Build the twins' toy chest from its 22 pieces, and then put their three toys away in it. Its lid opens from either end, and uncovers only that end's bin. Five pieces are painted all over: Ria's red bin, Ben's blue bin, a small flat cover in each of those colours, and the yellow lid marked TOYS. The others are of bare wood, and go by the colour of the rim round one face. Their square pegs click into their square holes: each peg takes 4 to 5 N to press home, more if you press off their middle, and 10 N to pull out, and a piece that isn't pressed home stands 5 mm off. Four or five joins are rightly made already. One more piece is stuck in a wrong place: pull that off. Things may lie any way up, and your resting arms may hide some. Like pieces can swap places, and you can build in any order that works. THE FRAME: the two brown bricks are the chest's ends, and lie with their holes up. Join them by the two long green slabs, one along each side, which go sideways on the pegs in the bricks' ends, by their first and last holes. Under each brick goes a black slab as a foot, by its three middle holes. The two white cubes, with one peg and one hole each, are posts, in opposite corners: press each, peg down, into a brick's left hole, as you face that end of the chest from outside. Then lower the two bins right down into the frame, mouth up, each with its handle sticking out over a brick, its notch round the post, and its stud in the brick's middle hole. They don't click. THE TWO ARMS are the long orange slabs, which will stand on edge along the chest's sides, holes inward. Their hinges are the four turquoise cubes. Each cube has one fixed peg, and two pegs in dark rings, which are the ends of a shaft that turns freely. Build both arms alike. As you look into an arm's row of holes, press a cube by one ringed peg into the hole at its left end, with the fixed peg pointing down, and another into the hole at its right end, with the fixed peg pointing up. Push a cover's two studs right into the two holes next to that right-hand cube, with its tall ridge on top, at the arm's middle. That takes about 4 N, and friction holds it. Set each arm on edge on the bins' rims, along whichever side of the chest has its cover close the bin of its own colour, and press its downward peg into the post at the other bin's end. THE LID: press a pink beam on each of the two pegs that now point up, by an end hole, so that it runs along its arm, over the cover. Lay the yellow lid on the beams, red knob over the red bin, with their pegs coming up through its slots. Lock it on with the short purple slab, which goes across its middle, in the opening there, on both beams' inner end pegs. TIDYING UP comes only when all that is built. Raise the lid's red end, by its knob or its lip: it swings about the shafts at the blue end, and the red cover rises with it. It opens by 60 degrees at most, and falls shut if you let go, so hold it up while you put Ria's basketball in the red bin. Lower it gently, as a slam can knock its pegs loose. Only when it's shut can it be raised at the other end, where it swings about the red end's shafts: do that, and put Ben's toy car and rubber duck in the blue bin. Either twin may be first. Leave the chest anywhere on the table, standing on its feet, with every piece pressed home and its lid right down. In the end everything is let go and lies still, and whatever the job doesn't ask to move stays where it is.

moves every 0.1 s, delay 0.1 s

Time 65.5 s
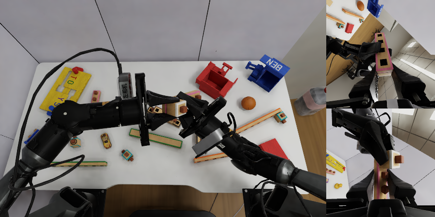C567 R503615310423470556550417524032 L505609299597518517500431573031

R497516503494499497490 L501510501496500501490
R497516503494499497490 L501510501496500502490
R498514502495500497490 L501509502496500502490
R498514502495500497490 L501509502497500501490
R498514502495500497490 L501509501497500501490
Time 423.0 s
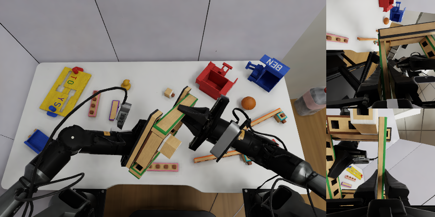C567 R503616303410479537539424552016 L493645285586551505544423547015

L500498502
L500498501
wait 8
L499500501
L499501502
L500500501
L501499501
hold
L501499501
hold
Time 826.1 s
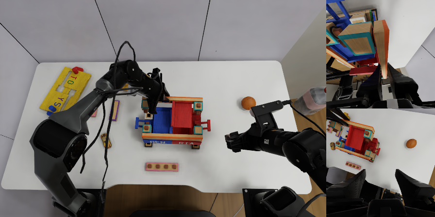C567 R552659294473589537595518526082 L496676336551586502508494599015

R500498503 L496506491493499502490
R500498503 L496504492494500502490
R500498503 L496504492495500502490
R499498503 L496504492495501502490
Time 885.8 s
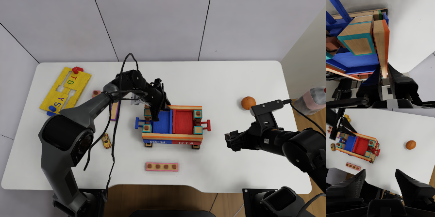C567 R552658295473588538595517527082 L497688333551586497506500600015

L489541490494502508490
L489540491494502507490
L491534493495501506490
L493528494496501505490
L494523494497502505490
L495519495498501504490
L495514496498501503490
L496509498499501502490
L498504499500501501490
L500498499501501501490
hold
hold
L498500500
L498500500
L498500500
L498500500
L498500500
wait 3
L499500500500500500525
L499499500500500500525
L499499500500500500519
hold
L502498500
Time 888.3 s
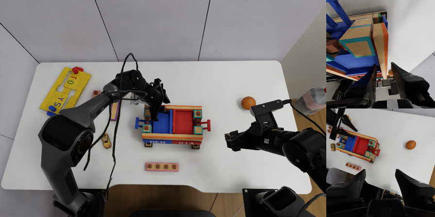C567 R552658295473588538595517527082 L497689333550587497507499600039

L502499500
L502498500
L502499500
L502498500
L502498500
L502498500
L502498500
L502498500
L502499500
L502499500
L502498500
L502499500
L502499500
L502498500
L502498500
L502499500
L502499500
L502498500
L502498500
L502499500
L502498500
L502499500
L502499500
L502498500
L502498500
L502499500
L502499500
L493484501
L485471502501500499500
L478464511508503499517
L475464520514507500517
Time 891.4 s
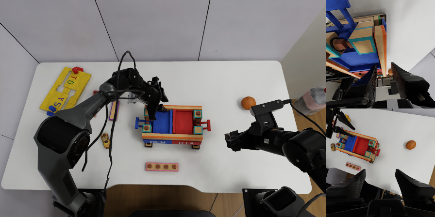C567 R552658295473588538595517527082 L494684333550587498507498600043

L475471526519510501508
L475476528521512502500
L474482527522513504500
L473484527522513505500
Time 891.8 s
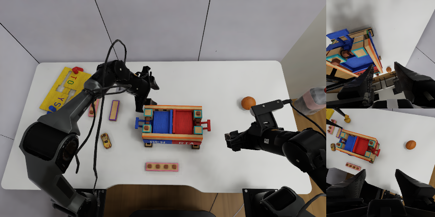C567 R552658295473588538595517527082 L485676340548587509518481597055

L471487527522513506500
L469490525521513507500
L467495522520514509500
L465499520519514511500
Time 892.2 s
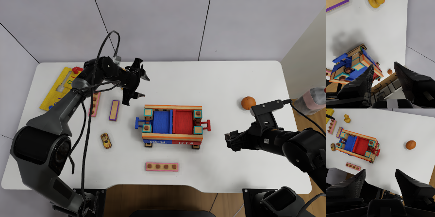C567 R552658295473588538595517527082 L474672348544587521533462586055

L463503517517514513500
L462505515516515514500
L460509512515515515500
L460511510514516515500
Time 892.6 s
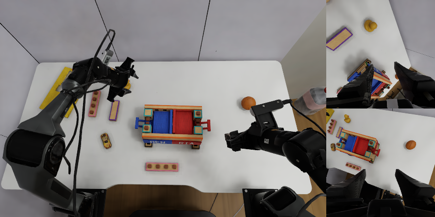C567 R552658295473588538595517527082 L462674353535589530552455572055

L459514507512516516500
L459516505510517516500
L472511503507512511500
L473512501506512511500
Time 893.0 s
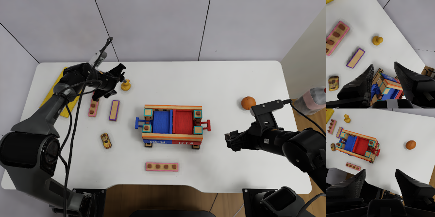C567 R552658295473588538595517527082 L449679354526591533571459557055

L471514499506513512500
L476512499505511510500
L473514498504512511500
L471516496504514512500
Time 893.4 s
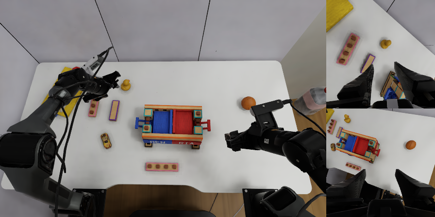C567 R552658295473588538595517527082 L440684352520592534582466546055

L476513497503512510500
L474515494502513511500
L472518492502514512500
L477515494502512510500
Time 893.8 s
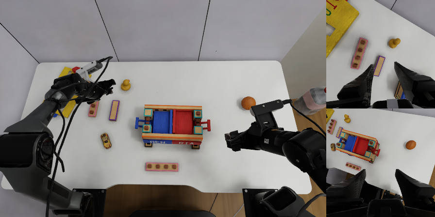C567 R552658295473588538595517527082 L432689349514594532591475533055

L475517492501514511500
L474518490500515511500
L478516491500513509500
L480516491500512508500
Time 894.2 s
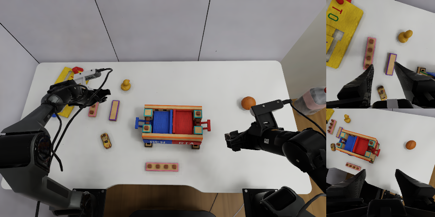C567 R552658295473588538595517527082 L424694345508595530597486519055

L482516491499511508500
L483515491499511507500
L485514492499510506500
L488512494499508505500
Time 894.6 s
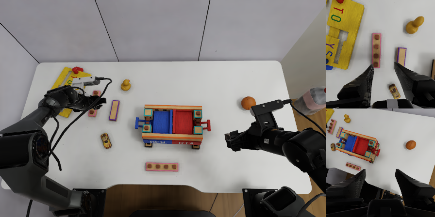C567 R552658295473588538595517527082 L418697341504596528600494506055

L490511495499507504500
L492510496499505503500
L492510496499505503500
L493509496499505503500
